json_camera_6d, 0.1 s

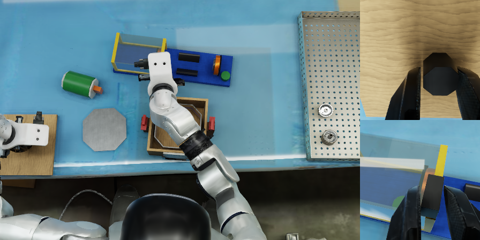R -50 -145 934, -10 -72 69, 99 -10 3, 19. L -383 58 940, 1 24 97, 0 97 -24, 26. Camera 955, 0 -24 -97
{"right": {"position": [-0.050, -0.145, 0.934], "rotation": [-0.050, -0.685, -0.727, 0.994, -0.103, 0.029], "gripper": 0.019}, "left": {"position": [-0.383, 0.058, 0.940], "rotation": [1.000, -0.001, -0.007, -0.001, 0.971, -0.239], "gripper": 0.026}}

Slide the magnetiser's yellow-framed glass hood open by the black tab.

{"right": {"position": [-0.062, -0.143, 0.929], "rotation": [-0.077, -0.671, -0.737, 0.990, -0.141, 0.025], "gripper": 0.019}, "left": {"position": [-0.384, 0.058, 0.940], "rotation": [1.000, -0.001, -0.007, -0.001, 0.971, -0.238], "gripper": 0.000}}
